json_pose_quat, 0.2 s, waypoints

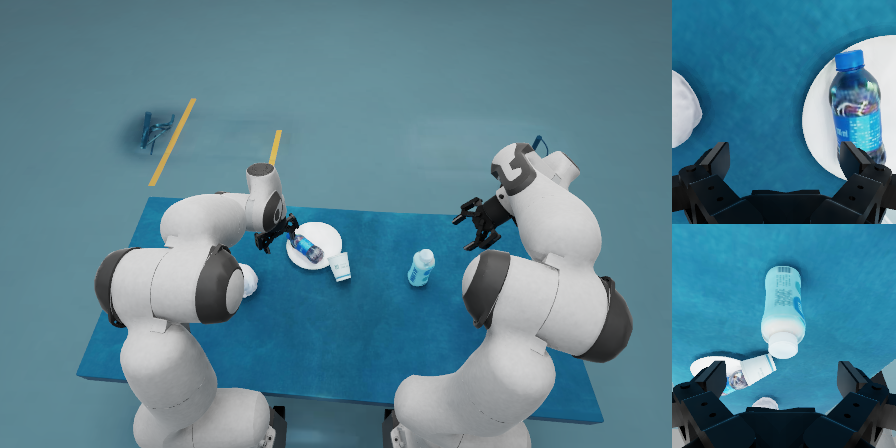R 489 -371 252, -11 58 -81, -98 -18 1, 85. L 530 179 131, -8 -3 -100, 61 -79 -3, 85. Camera -84 -15 1134, 57 1 -82, 1 -100 -1
{"right": {"position": [0.489, -0.371, 0.252], "rotation": [0.195, -0.730, 0.610, 0.239], "gripper": 0.085}, "left": {"position": [0.530, 0.179, 0.131], "rotation": [0.001, 0.946, 0.321, -0.042], "gripper": 0.085}}

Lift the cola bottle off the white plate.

{"left": {"position": [0.545, 0.150, 0.129], "rotation": [-0.003, 0.933, 0.359, -0.024]}}
